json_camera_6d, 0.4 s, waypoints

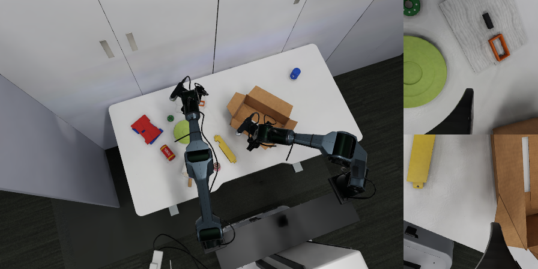R 239 11 1291, 5 6 100, 61 -79 2, 41. L -33 -150 1370, 6 -3 100, 55 -83 -6, 83. Camera 1455, 0 -28 -96
{"right": {"position": [0.239, 0.011, 1.291], "rotation": [-0.794, -0.603, 0.075, 0.606, -0.795, 0.024], "gripper": 0.041}, "left": {"position": [-0.033, -0.150, 1.370], "rotation": [-0.832, -0.553, 0.039, 0.551, -0.832, -0.058], "gripper": 0.083}}

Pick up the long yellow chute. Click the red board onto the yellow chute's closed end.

{"right": {"position": [0.190, 0.046, 1.270], "rotation": [-0.746, -0.665, 0.037, 0.665, -0.741, 0.093], "gripper": 0.042}, "left": {"position": [-0.090, -0.134, 1.392], "rotation": [-0.801, -0.598, -0.007, 0.598, -0.801, -0.005], "gripper": 0.097}}
